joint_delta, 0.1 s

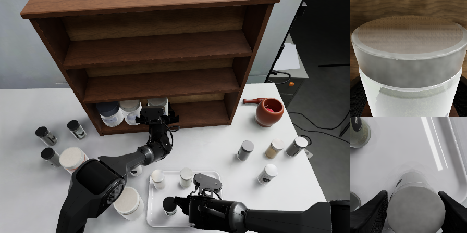R joints 74 94 -47 -19 50 104, 152 -81 71, 23 -11 -97, -43 -90 0, 50. L joints -34 131 -82 -58 -47 37, 536 43 118, 99 -7 -16, -7 -100 1, 79. Camera 9 -3 778, 58 -2 -81, -6 -100 -2

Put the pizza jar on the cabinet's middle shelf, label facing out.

R499500500500500499458 L510522473502519507459
